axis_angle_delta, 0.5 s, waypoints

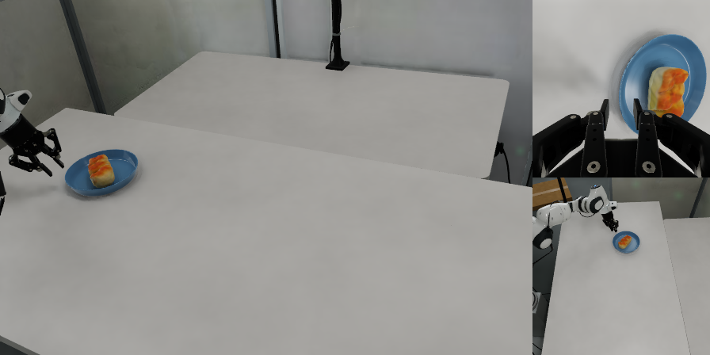R 593 487 74, 31 -17 -93, 76 -54 36, 34. Camera -23 -612 761, 67 47 -57, 52 -85 -10

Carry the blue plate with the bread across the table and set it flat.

position: -0.1 0.3 -1.7; rotation: -0.89 -0.45 -0.10 4.3; gripper: 3.4
